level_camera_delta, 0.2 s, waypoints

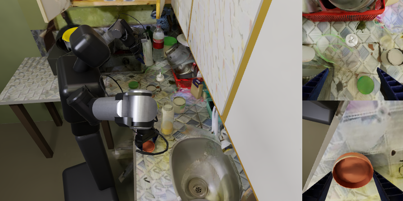R -26 970 638, -1 100 0, 80 0 60, 79. L -60 788 1250, 57 82 6, 11 -1 -99, 103. Camera 986, 0 69 72, 100 1 0

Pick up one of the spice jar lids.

R497494490505507504459
